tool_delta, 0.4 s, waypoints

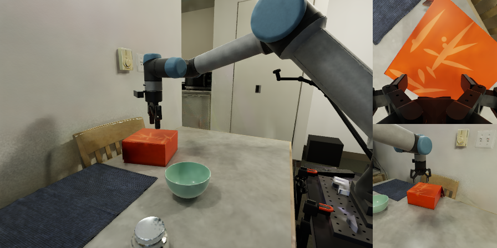R -144 211 800, -1 100 0, -43 -1 90, 85. Camera 374, 0 25 97, 100 0 0

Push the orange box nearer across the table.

R512515511501499491500
